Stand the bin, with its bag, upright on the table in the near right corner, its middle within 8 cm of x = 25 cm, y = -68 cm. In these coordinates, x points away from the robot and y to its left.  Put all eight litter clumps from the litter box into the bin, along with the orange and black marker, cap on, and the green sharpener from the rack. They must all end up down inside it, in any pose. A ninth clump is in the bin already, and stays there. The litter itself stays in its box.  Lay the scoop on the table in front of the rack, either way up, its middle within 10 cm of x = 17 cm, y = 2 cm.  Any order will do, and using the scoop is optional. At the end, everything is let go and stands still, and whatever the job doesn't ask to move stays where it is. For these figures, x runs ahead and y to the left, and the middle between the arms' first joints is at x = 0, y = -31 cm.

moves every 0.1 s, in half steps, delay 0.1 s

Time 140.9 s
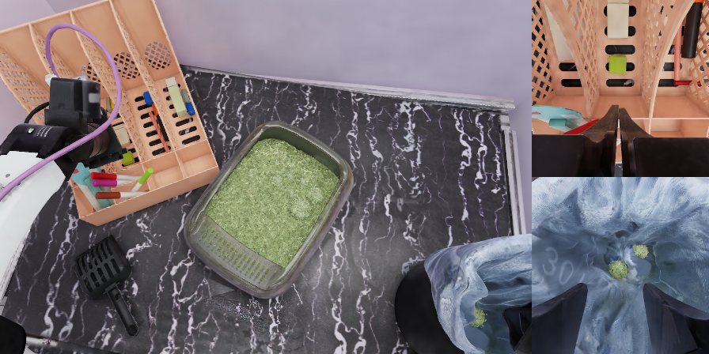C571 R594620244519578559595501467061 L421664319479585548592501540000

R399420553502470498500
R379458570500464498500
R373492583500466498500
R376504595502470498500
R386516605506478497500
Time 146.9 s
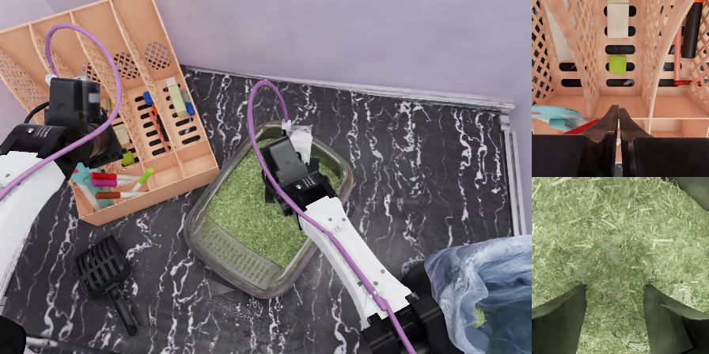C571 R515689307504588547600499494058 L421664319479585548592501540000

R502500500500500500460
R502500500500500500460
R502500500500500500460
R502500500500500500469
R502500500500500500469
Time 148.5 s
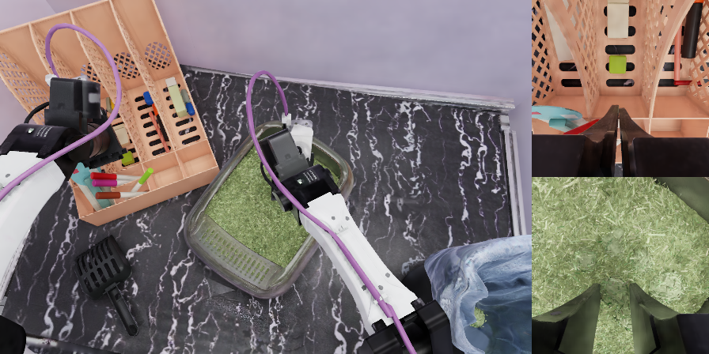C571 R514678308503588548600499494032 L421664319479585548592501540000

R532286467519498507490
R555286446521496505490
R583308415518492501490
R605332404516490500490
R615358398514486498490
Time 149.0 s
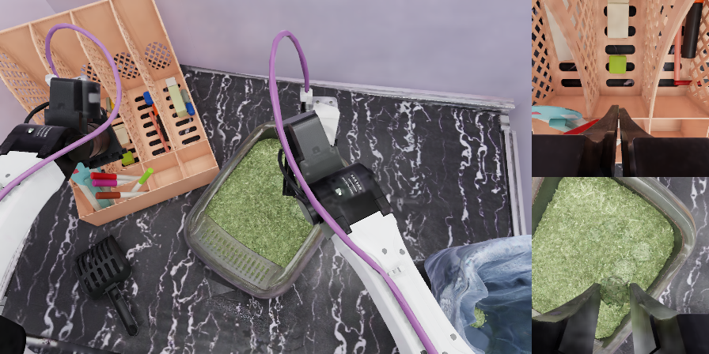C571 R523645298501582557600503495032 L421664319479585548592501540000

R611374401512484498490
R602382398510482499490
R598382397510480497490
R601390390508482497490
R605400386506486497490
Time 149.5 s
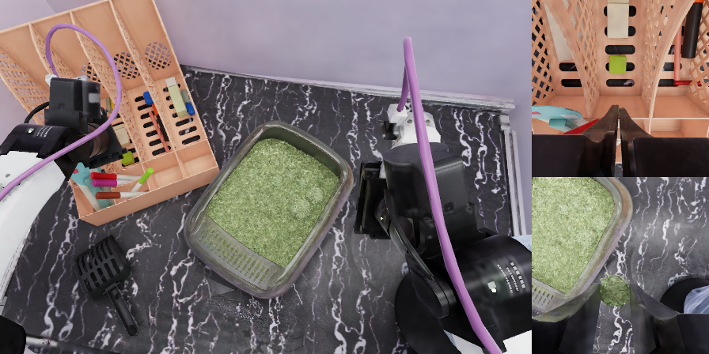C571 R546622281500578563600501498032 L421664319479585548592501540000

R614420380502496498490
R618438378500502498490
R622460377496512499490
R624476379494520499490
R624496383492526501490
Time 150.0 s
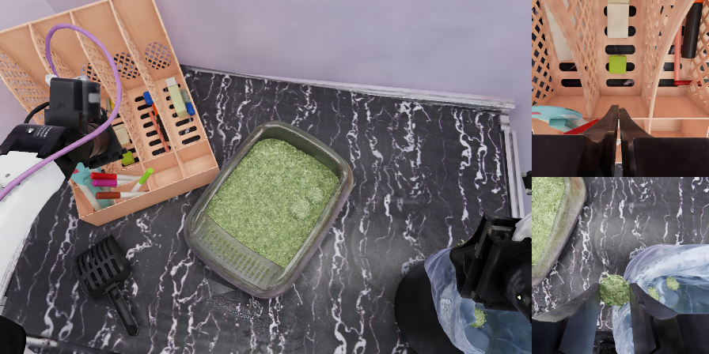C571 R573610259509576565599500486032 L421664319479585548592501540000

R623512387492530503490
R599558405488526504490
R578594424487518506490
R539632462487504508490
R518640499493494507490
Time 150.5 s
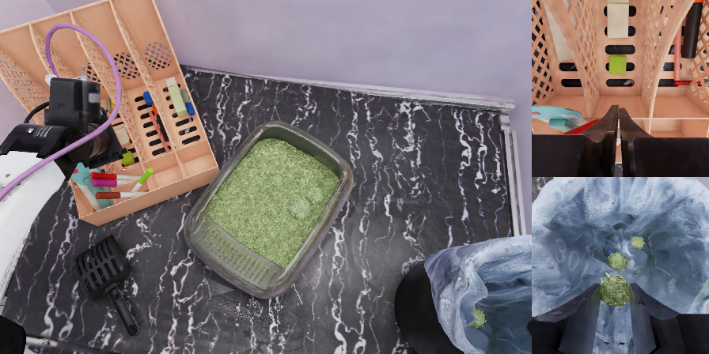C571 R595629237521586547592499461032 L421664319479585548592501540000

R505638521499490504490
R500630528502488502490
R500616526504490499490
R499606524504492499490
R501590524504492497490
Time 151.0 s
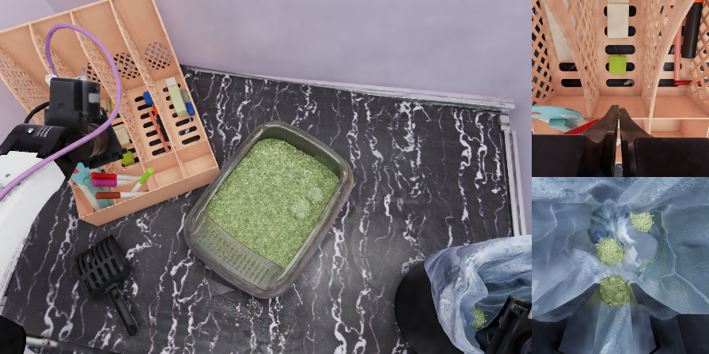C571 R594660234515592536593499462032 L421664319479585548592501540000

R505584521502494498490
R509580519499496496490
R511578517495498495490
R511564517497498494490
R511550519499498494490
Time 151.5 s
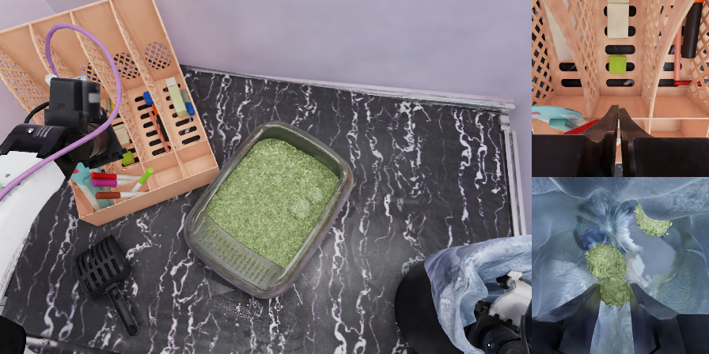C571 R593677232514595528593497463032 L421664319479585548592501540000

R511524521505498495514
R509506523507498495514
R505494523508498497514
R505494518506498497500
R502494514
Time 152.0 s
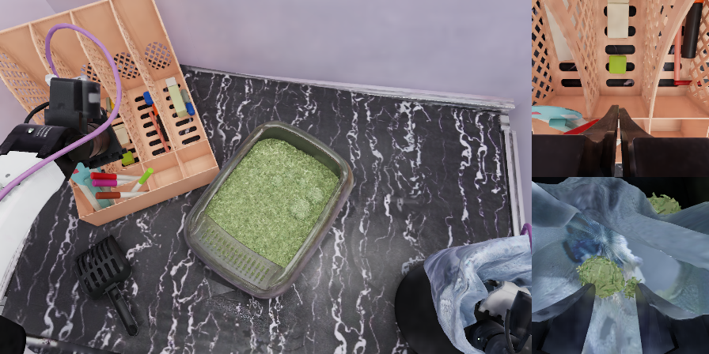C571 R595681233516595528593495462045 L421664319479585548592501540000

R500494512
R500496512
R499494510
R501494508
R503494506
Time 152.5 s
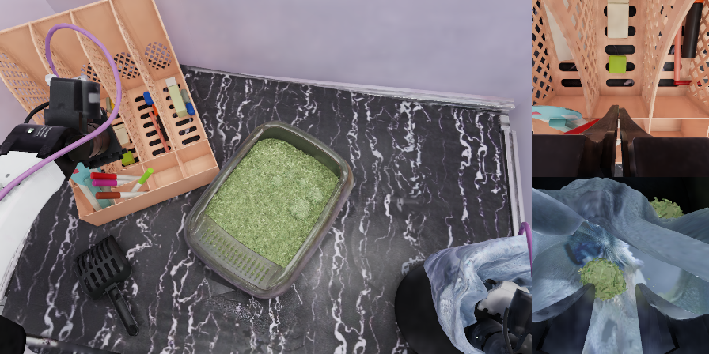C571 R595681233516594529593495463045 L421664319479585548592501540000

R503494506
R503494506
R503494506
R503494506
R501494506
R500496502
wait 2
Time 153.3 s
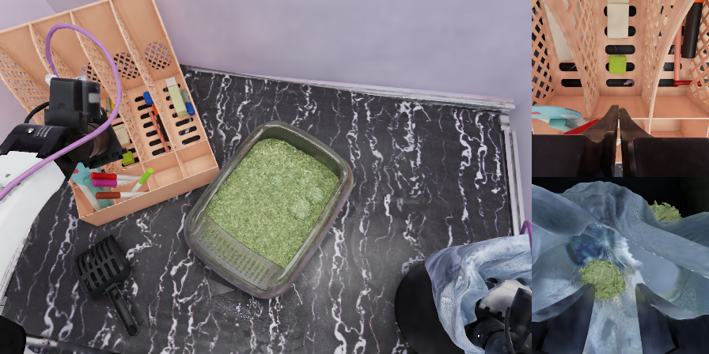C571 R595680234517594530593495463045 L421664319479585548592501540000

hold
R499474504504498501500
R497448508510498501500
R496404515518496501500
R492374515522494501500
R490350512522494501500
R489344506518494501500
